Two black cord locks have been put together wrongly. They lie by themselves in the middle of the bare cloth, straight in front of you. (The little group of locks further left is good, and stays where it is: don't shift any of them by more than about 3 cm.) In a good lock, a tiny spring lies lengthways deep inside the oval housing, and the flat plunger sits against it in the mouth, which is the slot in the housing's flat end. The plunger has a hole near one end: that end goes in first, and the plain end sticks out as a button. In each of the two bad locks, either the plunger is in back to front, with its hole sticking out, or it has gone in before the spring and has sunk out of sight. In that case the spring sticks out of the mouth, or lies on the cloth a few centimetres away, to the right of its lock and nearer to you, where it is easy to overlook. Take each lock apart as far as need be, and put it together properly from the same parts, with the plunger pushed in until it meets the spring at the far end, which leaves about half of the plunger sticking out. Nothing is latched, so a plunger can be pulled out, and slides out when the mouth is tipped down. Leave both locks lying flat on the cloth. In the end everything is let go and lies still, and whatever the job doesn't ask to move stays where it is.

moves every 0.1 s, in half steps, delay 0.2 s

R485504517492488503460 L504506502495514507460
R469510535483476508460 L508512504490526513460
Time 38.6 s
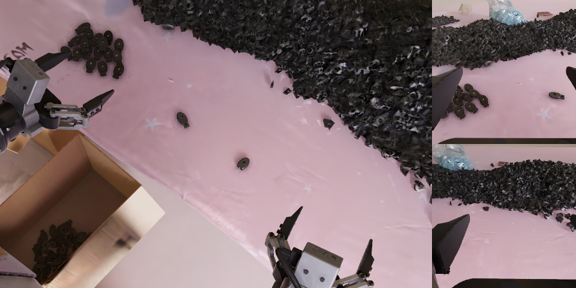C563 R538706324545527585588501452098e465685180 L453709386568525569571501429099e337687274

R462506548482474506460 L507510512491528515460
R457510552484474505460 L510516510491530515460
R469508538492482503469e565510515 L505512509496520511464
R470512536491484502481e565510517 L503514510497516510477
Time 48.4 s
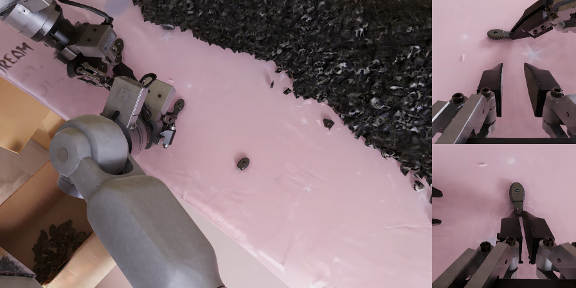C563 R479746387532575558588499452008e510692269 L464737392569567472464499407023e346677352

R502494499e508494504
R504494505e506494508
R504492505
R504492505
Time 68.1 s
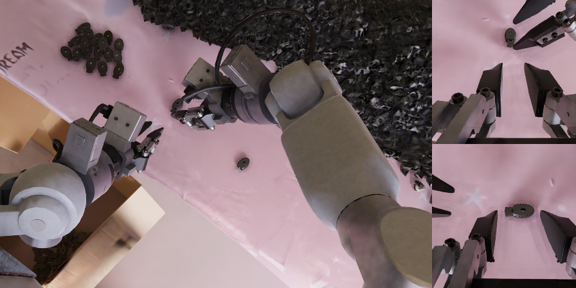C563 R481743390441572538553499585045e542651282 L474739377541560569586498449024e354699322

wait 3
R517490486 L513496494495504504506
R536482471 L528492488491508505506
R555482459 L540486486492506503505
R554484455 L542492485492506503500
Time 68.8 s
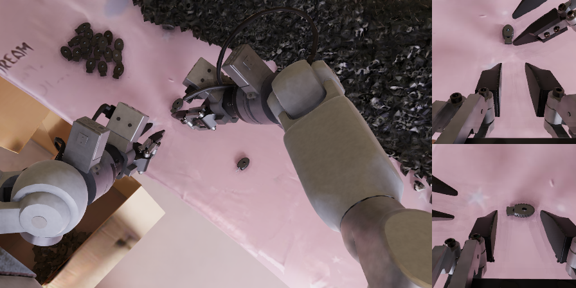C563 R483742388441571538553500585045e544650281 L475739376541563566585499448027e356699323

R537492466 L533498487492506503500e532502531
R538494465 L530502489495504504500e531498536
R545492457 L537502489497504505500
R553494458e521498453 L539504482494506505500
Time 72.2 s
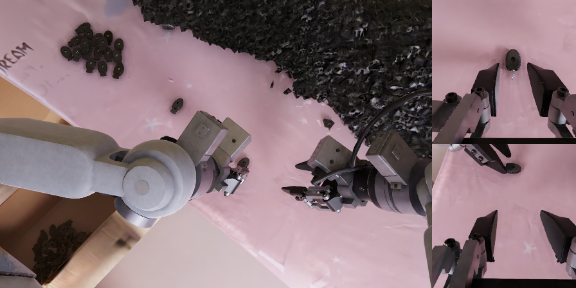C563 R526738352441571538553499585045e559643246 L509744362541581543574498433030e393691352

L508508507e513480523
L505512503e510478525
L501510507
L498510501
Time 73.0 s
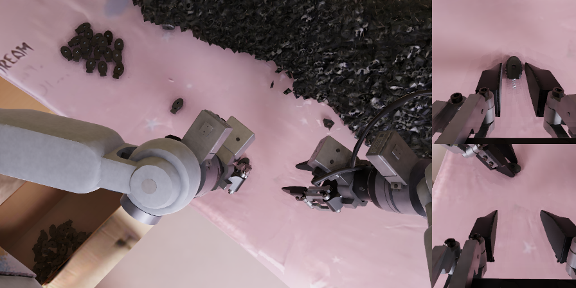C563 R526738352441571538553499585045e559643246 L511746363541580543574498433020e394689356

L497506500
L497504500
L497504500500500500506
L497504500
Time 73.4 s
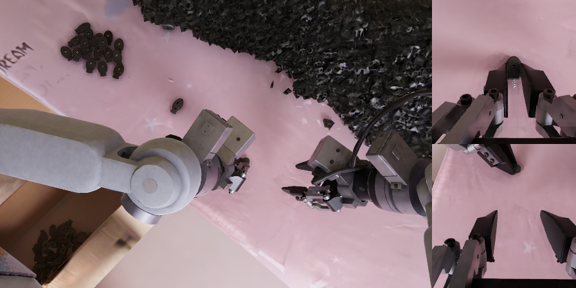C563 R526738352441571538553499585045e559643246 L511746363541580543574498433015e394689356

L496504498
L496504498
L496504498e504494505
L497504500e504494505
L499504498
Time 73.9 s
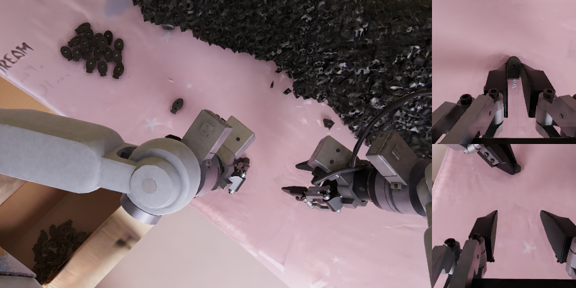C563 R526738352441571538553499585045e559643246 L511746363541580543574498433015e394689356

L499504498
L497504500
L497504500
L499504498
L499504498
L497504500
L492496503505498496500
L486486508513496490500
L485488510516494488500
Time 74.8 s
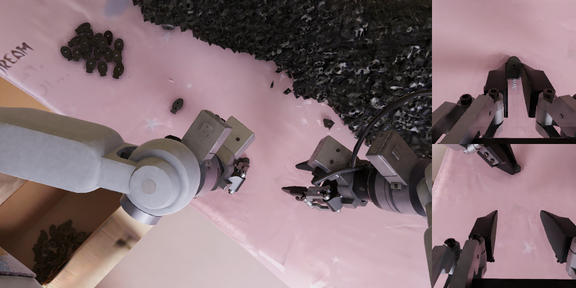C563 R526738352441571538553499585045e559643246 L510746364542579545575498434015e393688356

L489492506514496486500
L494492505521498481500
L497492505529500475500
L501494494527502476500e468522469
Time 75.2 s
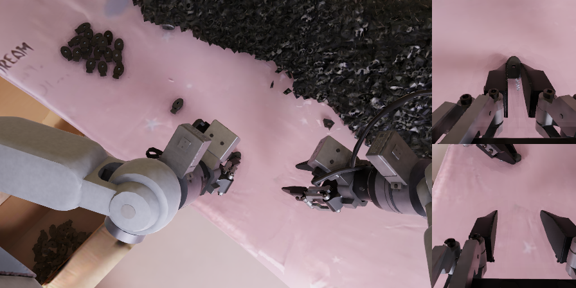C563 R526738352441571538553499585045e559643246 L507745367548567557577499437015e387690354

L501496494525502480500e474526464
L502496496521500481500
L502494499519500482500
L503492500517500486500
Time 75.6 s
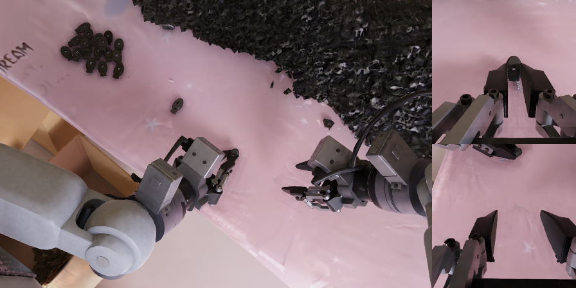C563 R526738352441571538553499585045e559643246 L506744367557549566576499436015e382693350

L506492501514500489500
L511490507508500494500e497514480
L512488511e495512481
L516480518489498506500
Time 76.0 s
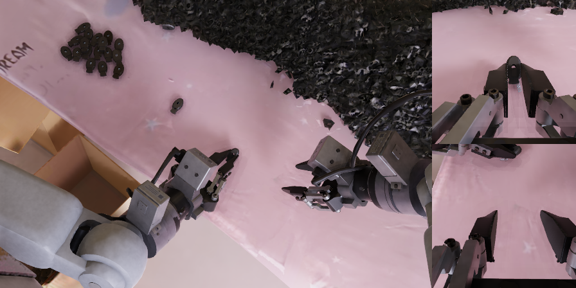C563 R526738352441571538553499585045e559643246 L507743367561536571576499435015e381694348

L522472521478500515500
L509474524474500518500
L491478527472500520500
L481492528473500521500e493494508
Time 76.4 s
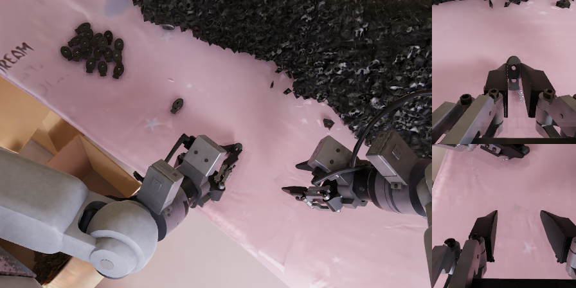C563 R526738352441571538553499585045e559643246 L508743370556550566577500436015e382695347

L487494528477500516500e500498503
L492500516483500511500
L502500512495500504500
L505504506
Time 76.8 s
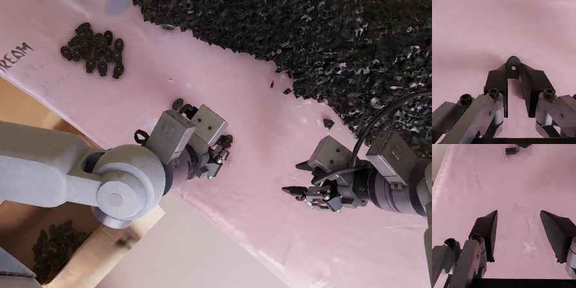C563 R526738352441571538553499585045e559643246 L504744374547570554576499436015e381693350

L506502501
L506500501
L506500501
L504500499499500498515
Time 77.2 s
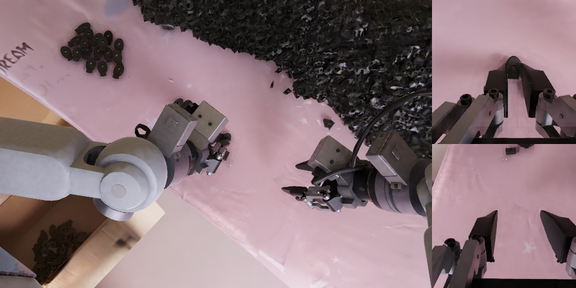C563 R526738352441571538553499585045e559643246 L503746375546571554577499436015e381692350

L504500499499500498515
L504498499502500499512
L504498499
L503498498
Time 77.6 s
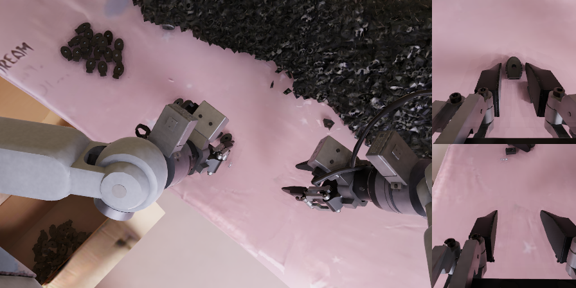C563 R526738352441571538553499585045e559643246 L504746375546571554577499436027e381693350

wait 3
L499488496
L494476492
L498478497
L500488503
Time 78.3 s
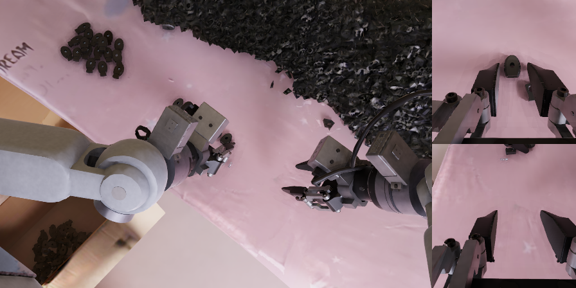C563 R526738352441571538553499585045e559643246 L503745373546571553576499436030e381693350

L499494506
L499494506
L499494506
L499494506
L501496504
L500496503
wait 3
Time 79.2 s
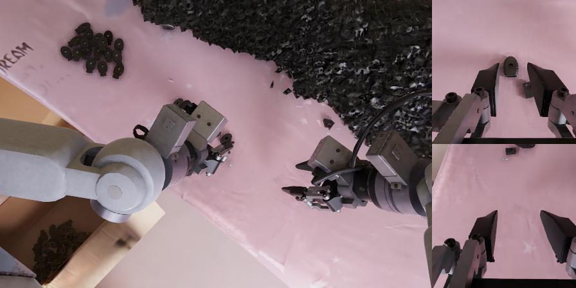C563 R526738352441571538553499585045e559643246 L503743374546570554577499436030e381693350

hold
L500496477500492500485
L498494458500486500485
L504496443496490498489
L499500470497494500500
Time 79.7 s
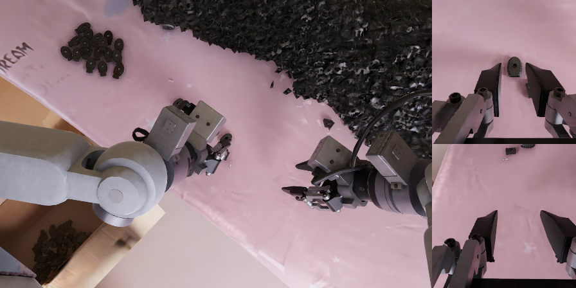C563 R526738352441571538553499585045e559643246 L502742372544570556579500439022e382694349

L500504477500494500500e506518469
L499506476500494500500e509522463
L498512468497494500500
L496508482
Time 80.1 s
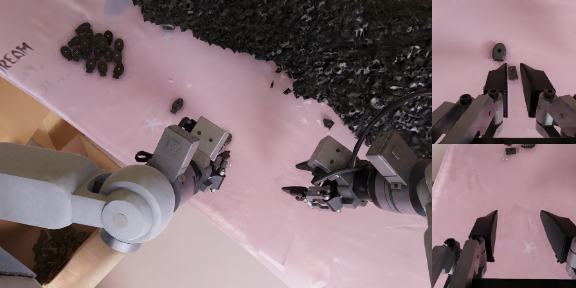C563 R526738352441571538553499585045e559643246 L503741366541570558582499443016e386698343

L499508480498496501500
L499508483498496501500e506516469
L501508482499496498500e504518463
L498510481497496500500
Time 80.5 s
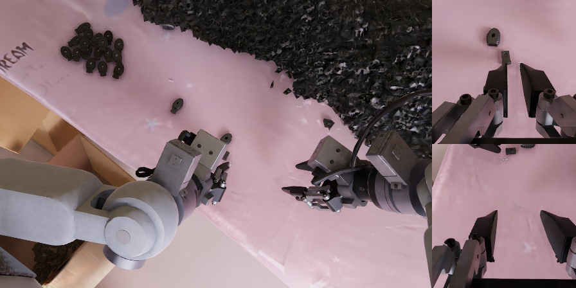C563 R526738352441571538553499585045e559643246 L503742362539570560585499447016e387701338

L499506486
L501502494
L499504498e501504489
L499504498e501504489
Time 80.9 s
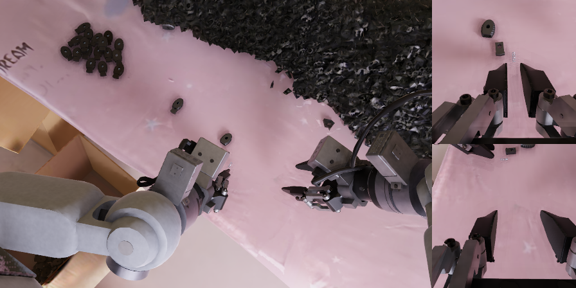C563 R526738352441571538553499585045e559643246 L502743360538571560585498448016e388702334

L501504494
L502502496
L502502496
hold
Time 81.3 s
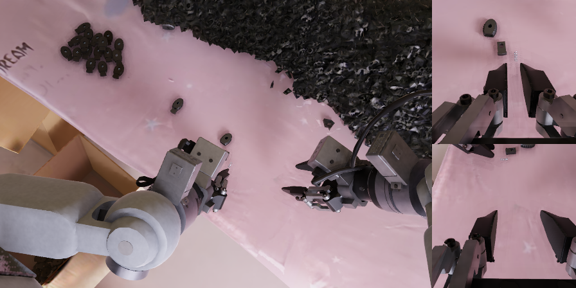C563 R526738352441571538553499585045e559643246 L502743360538571560586498448016e388703333

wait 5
L509504511
L515506519
L513504523
L507508512
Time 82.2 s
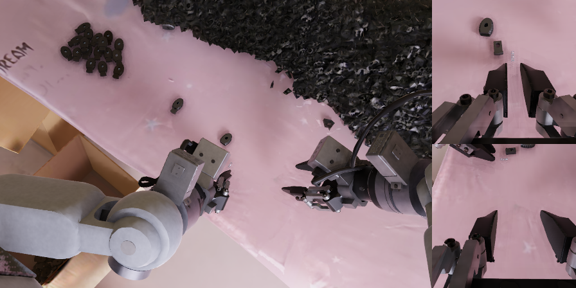C563 R526738352441571538553499585045e559643246 L503744360538571560585498448016e388703333

L502512506e503506488
L500512503e499506486
L496510498
L497506500
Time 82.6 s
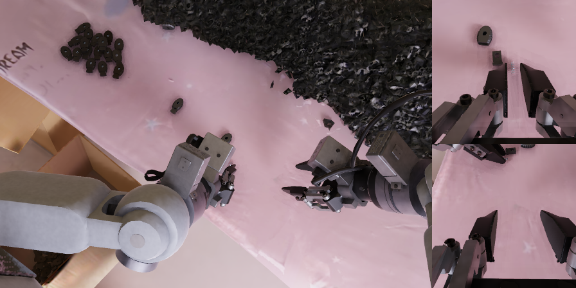C563 R526738352441571538553499585045e559643246 L505746363538570560585498448016e389703332

L497504500
L497504500501498502491
L497504500501498502491
L499504498500500500495
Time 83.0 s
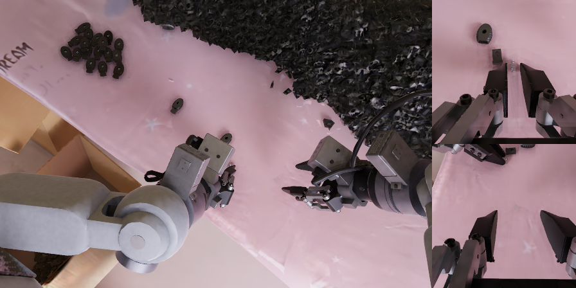C563 R526738352441571538553499585045e559643246 L505746363538570560586498449012e389703332

L499504498
hold
hold
hold
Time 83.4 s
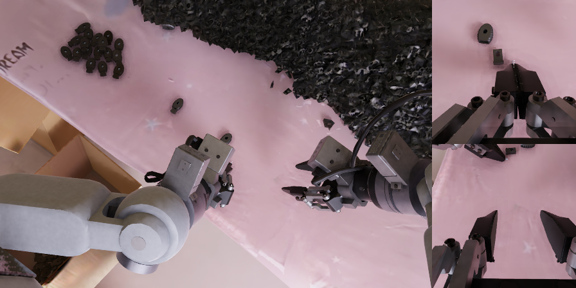C563 R526738352441571538553499585045e559643246 L505746363538570560586498449004e389703332

L499494498
L502484499
L503484500
L504486505
L502490506
L502490506
L502490506
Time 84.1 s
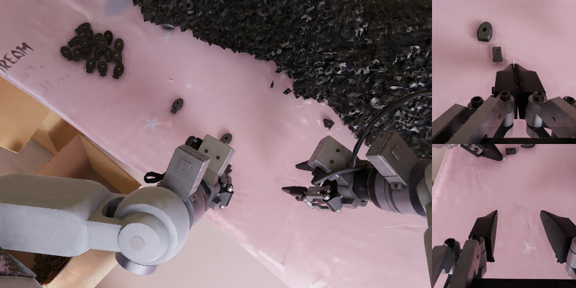C563 R526738352441571538553499585045e559643246 L504746362537571560586498448004e389703331

L502490506
L502492506
L502496503
hold
hold
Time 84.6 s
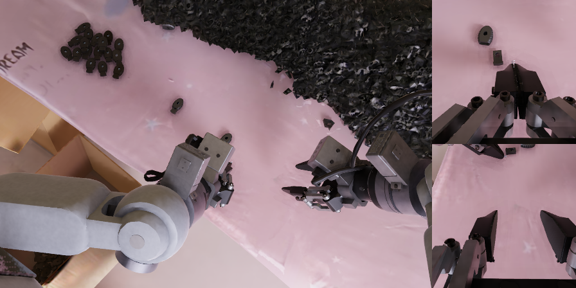C563 R526738352441571538553499585045e559643246 L505745362538570560586498448004e389703332

hold
L500494503503502498500
L498488504506504498500
L489490512511510494500
L485490520513512490500
L484498515506506495500
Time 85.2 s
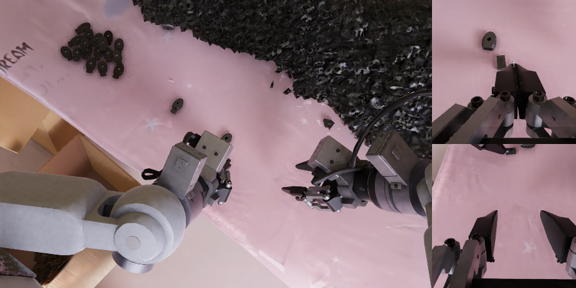C563 R526738352441571538553499585045e559643246 L504742364542566562584498445004e386703333

L491502507505506496500e469500494
L492504509506508495500e464500493
L483512511505506496500
L490506510505506496500
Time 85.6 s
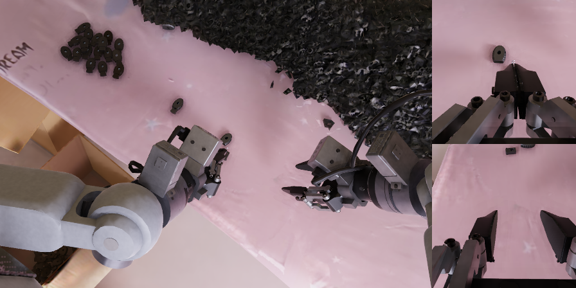C563 R526738352441571538553499585045e559643246 L502742367547561564581499442004e380701335

L494504505
L496508501505504496500
L497512500505506493500e478498495
L493522501505506496500e473496496
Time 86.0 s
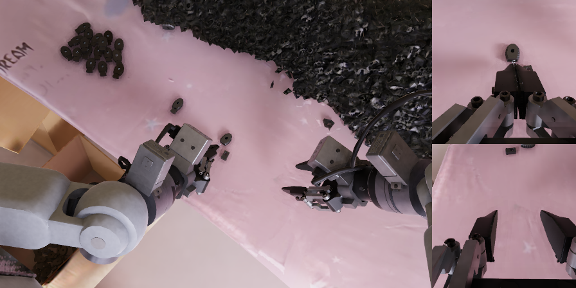C563 R526738352441571538553499585045e559643246 L500743370550558564579499439004e374700336

L494516502503504498500
L497508500
L498504497
L499502496
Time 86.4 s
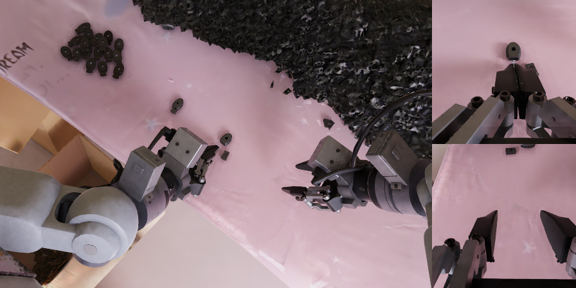C563 R526738352441571538553499585045e559643246 L499745370554554564577499436004e371699336

L500504497
hold
hold
hold
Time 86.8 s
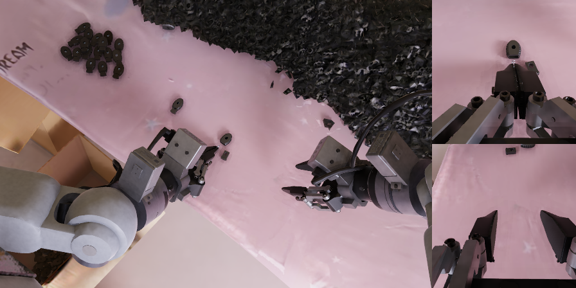C563 R526738352441571538553499585045e559643246 L499745370554554564577499436004e371699336

hold
L500504500
L501508502
L502508503
L504504505
L505504506
L506504508
L505504509
